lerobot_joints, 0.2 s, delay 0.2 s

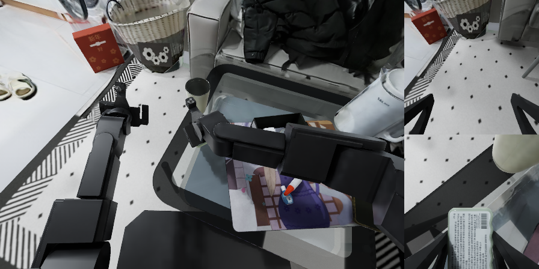R joints -41 12 84 -86 -50 -44 55, 525 34 40, 35 20 -91, 50 -87 0, 52. L joints 6 -8 1 86 0 0 -36, 611 279 72, 83 11 -54, 3 -99 -15, 99. Torso joints 200. Base. Camera 216 23 581, 50 0 -87, 2 -100 2
{"right_j1.pos": -41.4, "right_j2.pos": 12.3, "right_j3.pos": 83.6, "right_j4.pos": -86.3, "right_j5.pos": -50.2, "right_j6.pos": -44.0, "right_j7.pos": 55.3, "right_grip.pos": 52, "left_j1.pos": 6.4, "left_j2.pos": -8.3, "left_j3.pos": 1.1, "left_j4.pos": 85.9, "left_j5.pos": -0.4, "left_j6.pos": -0.4, "left_j7.pos": -35.5, "left_grip.pos": 99, "t1.pos": 200.0, "forward.pos": 0.0, "left.pos": 0.0, "turn_left.pos": 0.0}

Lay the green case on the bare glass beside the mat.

{"right_j1.pos": -40.7, "right_j2.pos": 11.1, "right_j3.pos": 83.6, "right_j4.pos": -83.2, "right_j5.pos": -50.3, "right_j6.pos": -42.7, "right_j7.pos": 53.3, "right_grip.pos": 38, "left_j1.pos": 6.4, "left_j2.pos": -8.3, "left_j3.pos": 1.1, "left_j4.pos": 85.9, "left_j5.pos": -0.4, "left_j6.pos": -0.4, "left_j7.pos": -35.5, "left_grip.pos": 99, "t1.pos": 200.0, "forward.pos": 0.0, "left.pos": 0.0, "turn_left.pos": 0.0}
